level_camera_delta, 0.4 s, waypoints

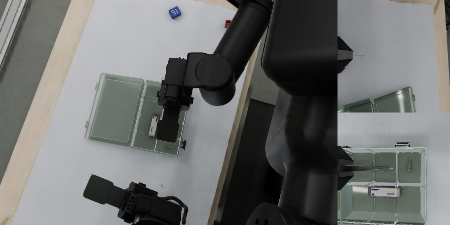R 15 1038 263, -1 100 0, -98 -1 19, 12. L -100 953 15, -35 93 14, 37 0 93, 1. Camera 1103, 0 97 23, 100 0 0

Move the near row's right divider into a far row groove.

R502529499500500499488 L500500500500500500499
